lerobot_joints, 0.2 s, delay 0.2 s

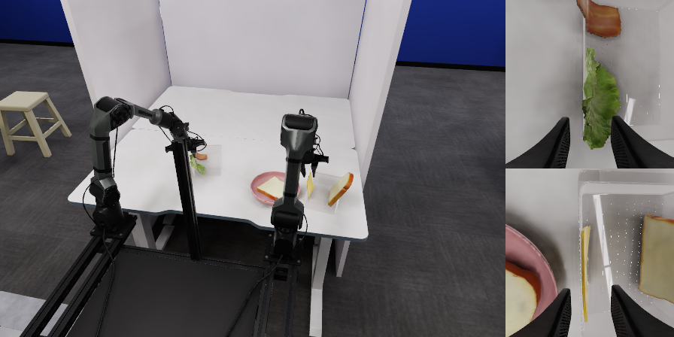R joints -1 101 -63 -16 54 14, 328 -366 110, 6 -20 -98, -13 -97 19, 31. L joints -26 104 -62 16 31 -59, 369 143 108, 40 -4 -92, 27 -95 16, 32. Camera -754 -336 912, 79 14 -59, 18 -98 0
{"right_j1.pos": -1.1, "right_j2.pos": 101.1, "right_j3.pos": -62.9, "right_j4.pos": -15.6, "right_j5.pos": 54.0, "right_j6.pos": 13.9, "right_grip.pos": 31, "left_j1.pos": -26.3, "left_j2.pos": 104.0, "left_j3.pos": -61.5, "left_j4.pos": 16.3, "left_j5.pos": 31.1, "left_j6.pos": -58.8, "left_grip.pos": 32}

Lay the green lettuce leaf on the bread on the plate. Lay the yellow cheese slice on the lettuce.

{"right_j1.pos": -2.9, "right_j2.pos": 104.8, "right_j3.pos": -59.1, "right_j4.pos": -16.0, "right_j5.pos": 45.4, "right_j6.pos": 14.2, "right_grip.pos": 27, "left_j1.pos": -25.5, "left_j2.pos": 108.9, "left_j3.pos": -61.5, "left_j4.pos": 19.2, "left_j5.pos": 26.1, "left_j6.pos": -60.8, "left_grip.pos": 29}
